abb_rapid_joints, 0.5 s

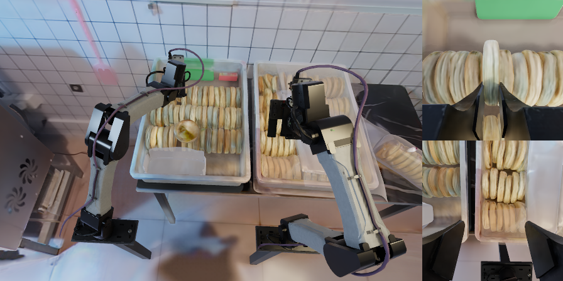R joints 18 66 84 -65 12 12, 261 -257 298, 70 0 -72, 0 -100 1, 83. L joints -24 127 101 -12 -20 -15, 561 111 109, 82 0 -58, 0 -100 0, 18. Camera -159 -44 922, 51 1 -86, 4 -100 2
T_ROB_R: MoveAbsJ [17.5,66.1,84.2,-65.4,12.1,12.3], vmax, fine, tool0;
T_ROB_R: g_MoveTo 82.7;
T_ROB_L: MoveAbsJ [-24.0,127.4,101.5,-11.8,-19.5,-14.9], vmax, fine, tool0;
T_ROB_L: g_MoveTo 18.2;

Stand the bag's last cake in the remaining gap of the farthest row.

T_ROB_R: g_MoveTo 83.8;
T_ROB_L: MoveAbsJ [-24.0,128.2,97.0,-8.2,-19.5,-15.1], vmax, fine, tool0;
T_ROB_L: g_MoveTo 15.9;
